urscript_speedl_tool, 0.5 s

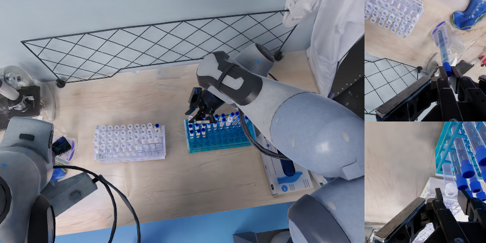R 29 862 317, -53 82 -21, 36 0 -93, 29. L -310 607 130, -26 90 34, -81 0 -59, 12. Camera 979, 0 94 33, 100 0 0

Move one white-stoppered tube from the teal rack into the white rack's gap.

speedl(in_tool([0.000, 0.003, -0.002, 0.01, -0.01, -0.01]), a=5) # right
rq_move(255) # right
speedl(in_tool([0.000, 0.000, 0.000, 0.00, 0.00, 0.00]), a=5) # left
rq_move(255) # left
